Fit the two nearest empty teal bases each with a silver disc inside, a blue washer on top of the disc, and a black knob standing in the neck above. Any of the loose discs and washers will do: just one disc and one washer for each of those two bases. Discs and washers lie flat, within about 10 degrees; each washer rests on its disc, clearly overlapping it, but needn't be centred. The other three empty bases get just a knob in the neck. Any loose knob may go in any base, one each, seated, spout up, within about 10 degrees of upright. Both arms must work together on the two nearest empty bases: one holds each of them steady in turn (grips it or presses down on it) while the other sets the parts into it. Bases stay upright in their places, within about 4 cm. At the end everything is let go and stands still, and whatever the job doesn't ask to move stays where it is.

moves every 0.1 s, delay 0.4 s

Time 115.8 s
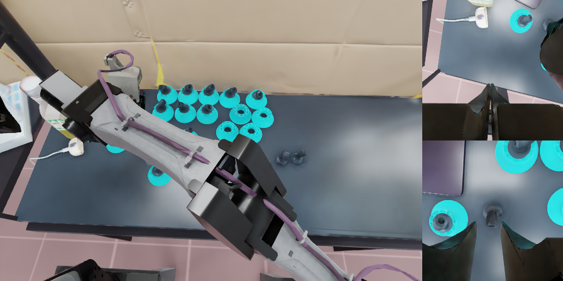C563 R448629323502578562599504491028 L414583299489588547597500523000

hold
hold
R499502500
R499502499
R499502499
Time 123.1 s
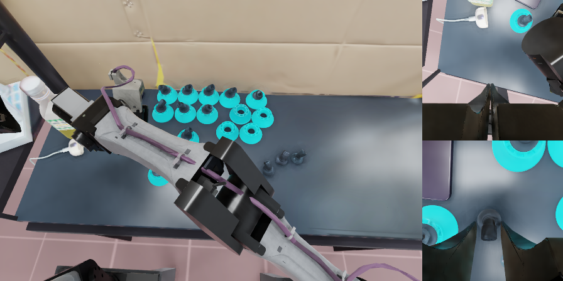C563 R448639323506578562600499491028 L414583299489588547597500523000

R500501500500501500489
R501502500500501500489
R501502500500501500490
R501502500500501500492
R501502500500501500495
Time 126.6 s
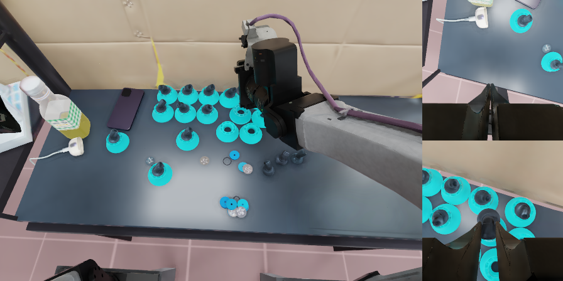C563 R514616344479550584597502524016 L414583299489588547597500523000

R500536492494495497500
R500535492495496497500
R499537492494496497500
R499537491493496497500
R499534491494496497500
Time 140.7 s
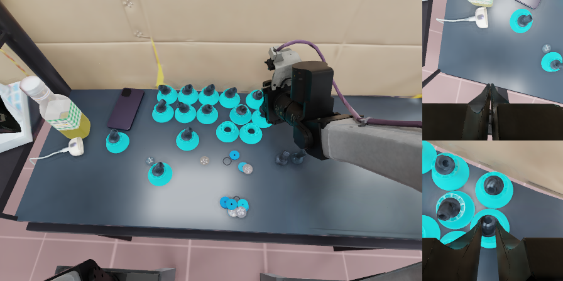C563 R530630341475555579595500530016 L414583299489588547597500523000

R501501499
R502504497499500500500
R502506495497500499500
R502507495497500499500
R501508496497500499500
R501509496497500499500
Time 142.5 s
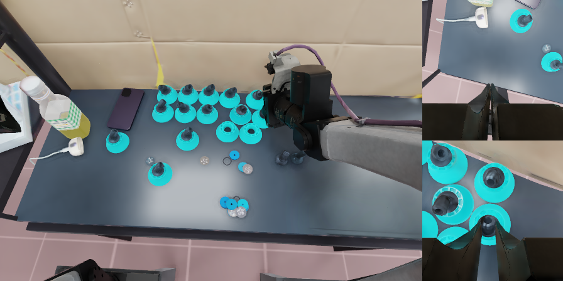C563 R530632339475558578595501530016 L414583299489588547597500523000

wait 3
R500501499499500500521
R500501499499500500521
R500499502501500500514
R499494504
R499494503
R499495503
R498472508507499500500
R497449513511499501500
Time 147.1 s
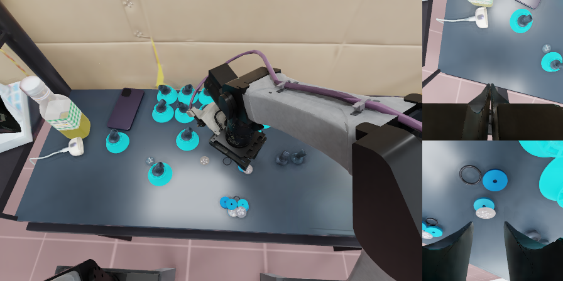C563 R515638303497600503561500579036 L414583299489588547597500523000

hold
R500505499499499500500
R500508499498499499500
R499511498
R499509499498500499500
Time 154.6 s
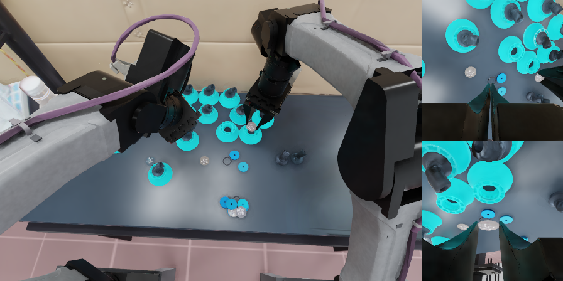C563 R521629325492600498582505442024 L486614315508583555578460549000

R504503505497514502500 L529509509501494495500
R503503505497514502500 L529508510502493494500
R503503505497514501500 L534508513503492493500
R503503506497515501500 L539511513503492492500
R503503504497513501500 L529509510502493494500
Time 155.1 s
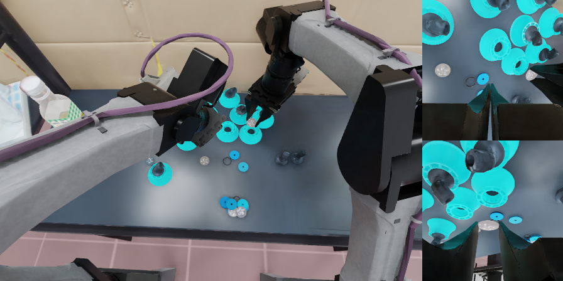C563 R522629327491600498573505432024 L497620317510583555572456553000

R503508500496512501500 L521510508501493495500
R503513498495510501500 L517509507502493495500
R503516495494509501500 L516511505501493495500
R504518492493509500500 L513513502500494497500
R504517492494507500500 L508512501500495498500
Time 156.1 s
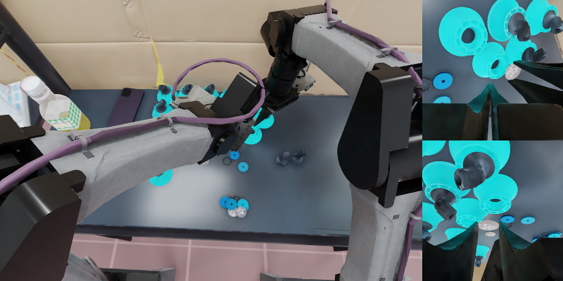C563 R522631329490599496557502418024 L513629321514579560557444561000

R504516493495503500500 L497519496498500503500
R504514493495503500500 L497516495498500503500
R504511493496503500500 L497514495498500503500
R504510494496503500500 L497511496499500503500
R504510494496503500500 L498511496499501503500
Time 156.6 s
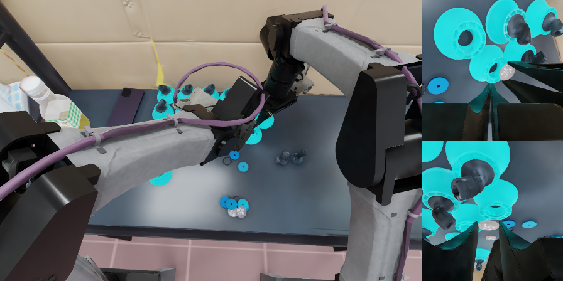C563 R522634329491599495557501418024 L514632322514579560555443561000

R504510494496503500500 L498511496499501503500
R504510494496503500500 L497511495498501503500
R504508495496503501500 L498509496498500503500
R502505497498502501500 L499505498
R501502498 L499502499
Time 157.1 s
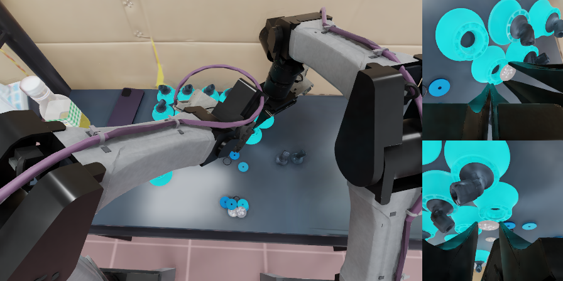C563 R522635329491599494556500417024 L514633322514579560555444561000

hold
R499498500
R499498501
R499498501
R500498501
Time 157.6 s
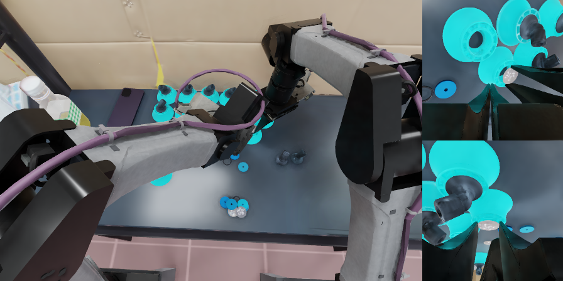C563 R523638327490599491554498416024 L513636321512580559557446562000

R499498501
R500498501
R500498501
R500498501
R500498501
R500498501
R500498500 L501499501
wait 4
R500499500 L503499503502500499500
R500499501 L504499506502500498500
L505500508503500497500
L505501508503500497500
L503501506
L500504503
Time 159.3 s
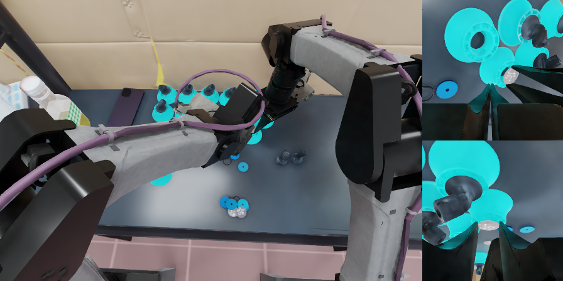C563 R523638327490599491554498416024 L514636321512579559556445562000

L500506503
L500508502
L499510501499500501500
L499508500
L499506500
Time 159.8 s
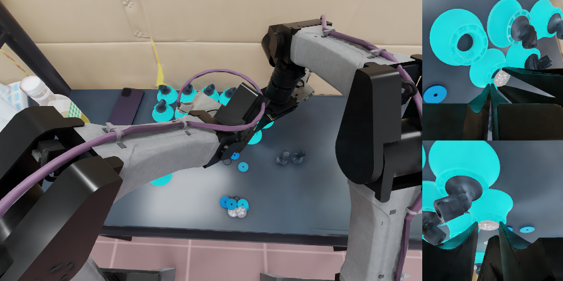C563 R523638327490599491554498416024 L516636323514577562555442560000

L498504500
L498504500
L498504500
L498504500
L498504500
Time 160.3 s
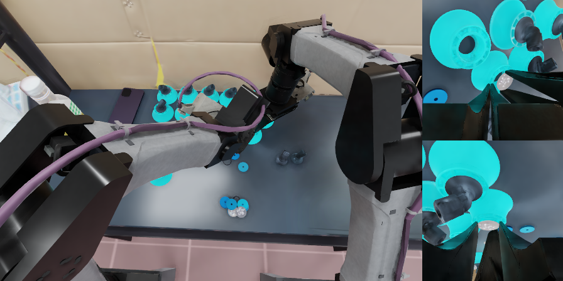C563 R523638327490599491554498416024 L516638323514578561555442560000

L498504499
L498504499
L498504499
L498504499
L498504499
L498504499
L498504498
L498503498
L498503498
L498503498
L498503499
L498503499
L498503499
L498503499
L498503499
R500500500500500500514 L498503499
R500500500500500500512 L498503499
R500501500500500500508 L498503499
L498503499
L498503499
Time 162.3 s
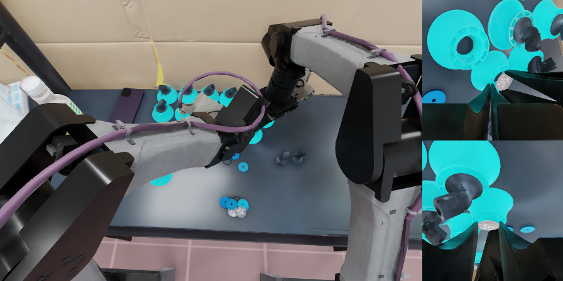C563 R523637328490599491554498416028 L516638324514577562555442560000

L498503499
L498503499
L498503499
R499488502503500500500 L503479503503500497500
R499475504507500501500 L507455508508500493500
R496473496507499500500 L493450509507500494500
R493475486507498499500 L479446510507500494500
R494487481503498498500 L480449510507501494500
R491500470500498496500 L477461508505502495500
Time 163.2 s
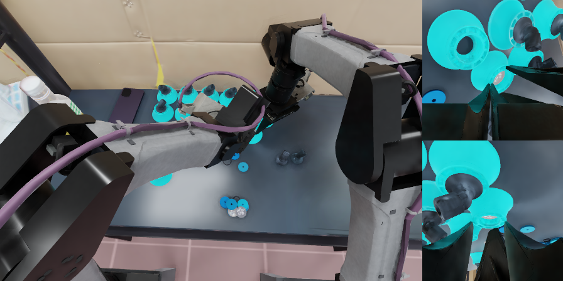C563 R523636328489599493554499416036 L516638323514578561555442560000

R489507464499497495500 L475471505503503497500
R489507457500497494500 L468475506502503498500
R489507457502497493500 L474473507502504498500
R490508458502498493500 L483472506503504497500
R493510463501499493500 L492473503504505496500
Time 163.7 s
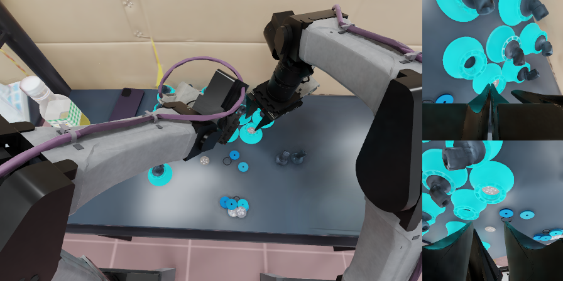C563 R520629322489599501556507417036 L503631327512577562553442562000

R497516470500499494500 L499479501503504496500
R500519478500500494500 L504483500503504497500
R502518482499500494500 L507484501503503497500
R503517486498500494500 L507483501503502497500
R504516489498500495500 L507483502503502496500
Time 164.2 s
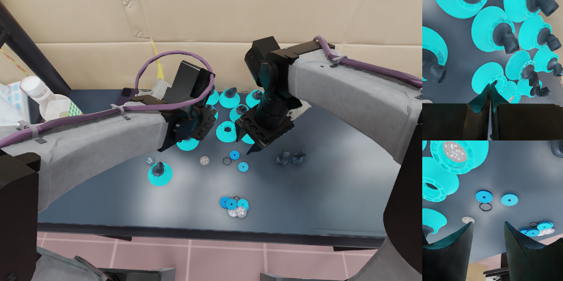C563 R515631309492600505560509420036 L492631328510580559555446564000

R504516491497500496500 L507482502504502496500
R504518489496500496500 L507482502504502496500
R504519489496500496500 L507482503504501496500
R505522488495500495500 L507481503504501496500
R505524487494500495500 L507482504504501496500
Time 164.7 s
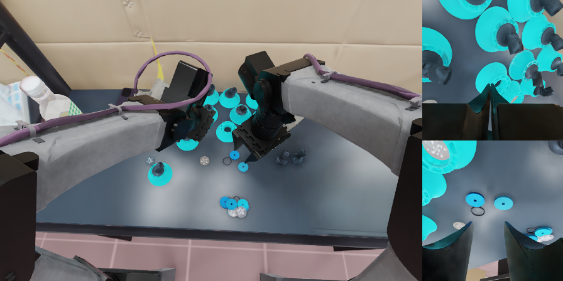C563 R514635307495600506560508420036 L492632327510581558556447563000

R505523488494499495500 L506482504504501497500
R505522487493499495500 L505484504504501497500
R505519487494499495500 L504489504503500498500
R505517488495499495500 L503494503
R505516488495499495500 L502496503
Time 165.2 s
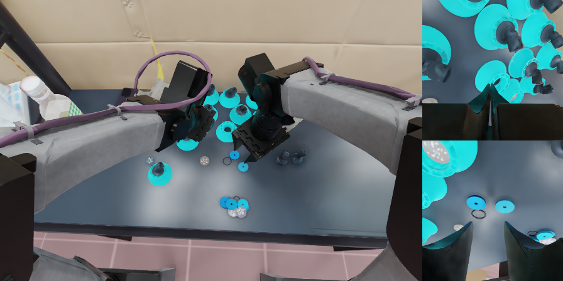C563 R514636307495600506560508420036 L493630327512580559556446563000

R505516488495499495500 L501497503
R504514489496499496500 L501497503
R503509493497500497500 L501497503
R501504497 L501497503
L501497502
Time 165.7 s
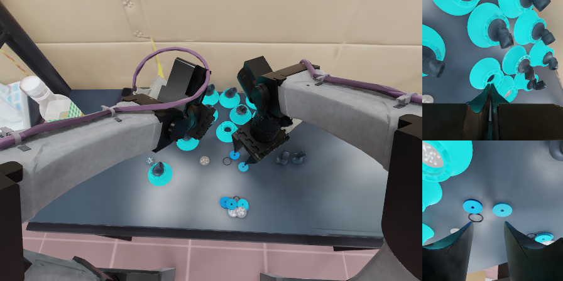C563 R515639306497600504560505420036 L493628327513579560555444562000

L501498502
hold
hold
hold
hold
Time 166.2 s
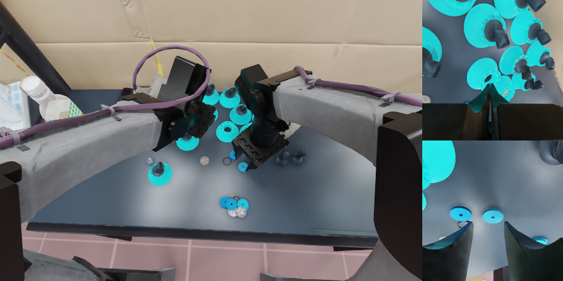C563 R516641304499600501561501420036 L493628328513578561555443561000

hold
R501503499
R502505498498500500500
R502507497497500499500
R502508498497500499500
R501508500
R501505501499500500500
R501502500
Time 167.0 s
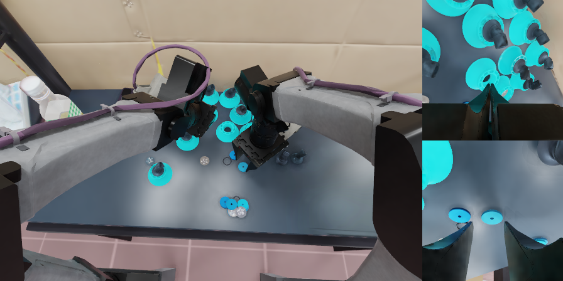C563 R516643303500600500560500420036 L493627328514578561555443561000

hold
hold
hold
hold
hold
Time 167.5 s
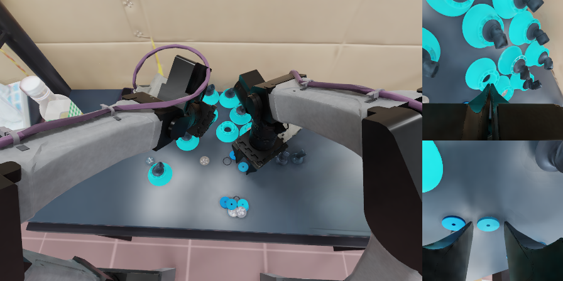C563 R516645303501600497560497420036 L493627329513578561555443561000

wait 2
R501501501500500501495
R501501501500500501495
R501501501500500500492
R500501500499500500492
R501501500499500500492
R500501501500500500492
R500501501500500500492
R500501500500500500492
R500501500500500500495
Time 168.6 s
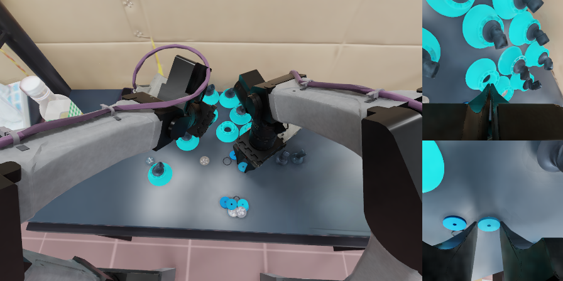C563 R516645303501600498560498420025 L493627329513578561555443561000

R500501500500500500506
R498487506504500502500
R496473512508500503500
R493460519512500505500
R493458521514500506500
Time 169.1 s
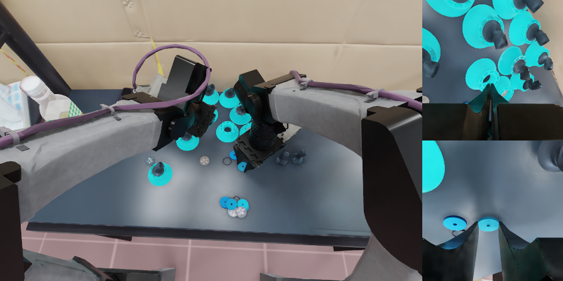C563 R516645303501600498560498420023 L493627329513578561555443561000

R498455530511502504500
R505459535506503502500
R510461544505504502500
R514469545504503501500
R514472541503503500500
R513473541504502501500 L512497499
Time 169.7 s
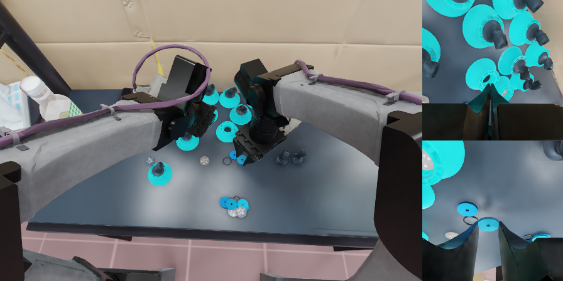C563 R515635308499600503559503419023 L493627329513578561555443561000

R514474543504502501500 L524493499502501499500
R511487532503502500500 L537496494501501499500
R507500521 L540503488
R504508511500500500500 L538508485
R503503508 L524508490498497501500
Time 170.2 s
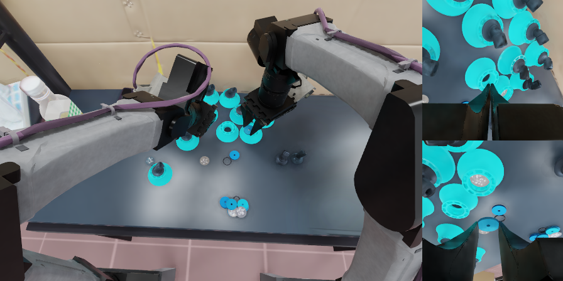C563 R520627324499600502554502416023 L496625329514577562555442560000

R504507505500500500500 L520510493499497501500
R504509502500500500500 L518512495499497501500
R504511500499500499500 L519515492
R505509497 L511517493498499502500
R505504498 L502518496
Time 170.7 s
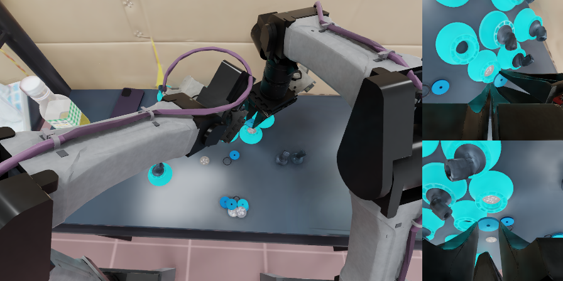C563 R522632327500600498553498415023 L511625324515578561556442559000

R504499500 L498517498
R504497502 L497517497
R504497502 L495520494497499503500
R504497501 L493524491496499504500
R503497501 L492526490496500504500
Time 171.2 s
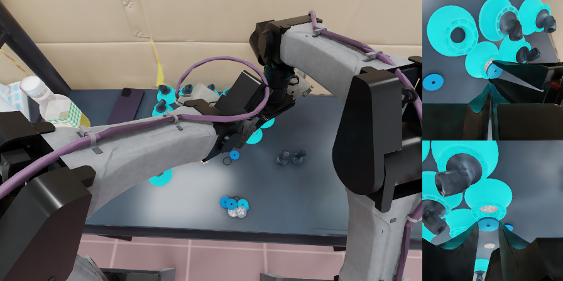C563 R522635327501600496553496415023 L516629323515578561556443560000

R503496501 L492525490496500504500
R502496501 L492523490496500504500
R501496501 L492522490496500504500
R500495501 L492520490497500504500
R499495501 L492519490497500503500
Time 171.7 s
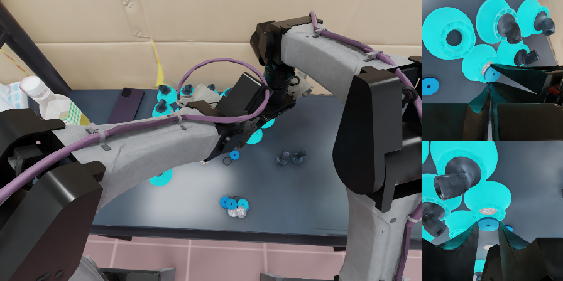C563 R522636327501600496553496415023 L516631323514578561555442560000

R499495501 L492519490497500503500
R499495501 L494515492497500503500
R499495501 L498508496
R499495501 L500503498
R499495501
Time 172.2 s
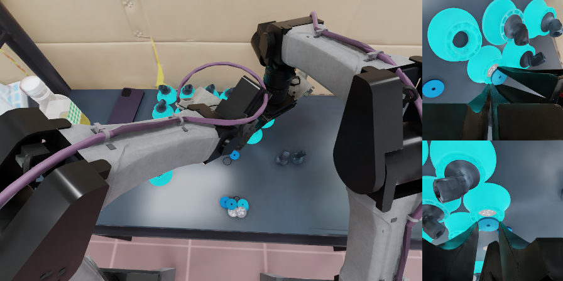C563 R523636327501600496553496415023 L514634322513579560556444561000

R499496501
R499498501
hold
hold
hold
